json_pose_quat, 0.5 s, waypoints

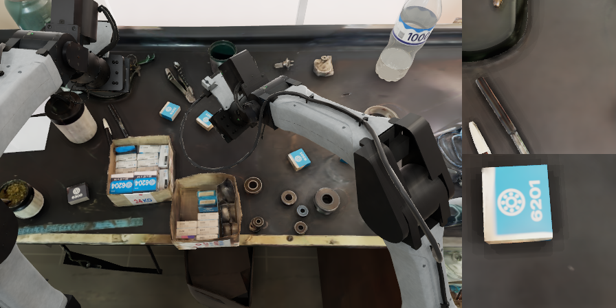R 451 36 66, 41 38 -83, 73 -68 5, 63. L 475 279 182, 56 7 -83, 2 -100 -7, 66. Camera -3 0 708, 49 3 -87, 2 -100 -3
{"right": {"position": [0.451, 0.036, 0.066], "rotation": [0.093, -0.875, -0.386, -0.276], "gripper": 0.063}, "left": {"position": [0.475, 0.279, 0.182], "rotation": [0.038, -0.956, 0.003, -0.292], "gripper": 0.066}}

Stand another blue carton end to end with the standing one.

{"right": {"position": [0.463, 0.056, 0.058], "rotation": [0.114, -0.862, -0.430, -0.244]}, "left": {"position": [0.464, 0.300, 0.200], "rotation": [0.006, -0.961, 0.005, -0.275], "gripper": 0.067}}
